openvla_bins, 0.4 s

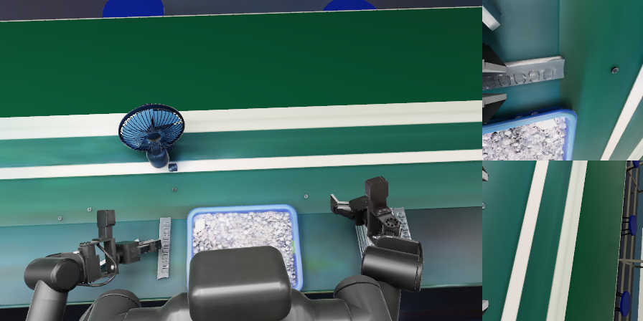R 301 82 1095, -25 -48 84, 95 -27 13, 107. L -261 252 1156, 63 -4 78, 77 -12 -63, 23. Camera 1214, 1 -39 -92

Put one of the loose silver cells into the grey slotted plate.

128 128 128 128 128 128 255 148 50 157 156 107 208 62
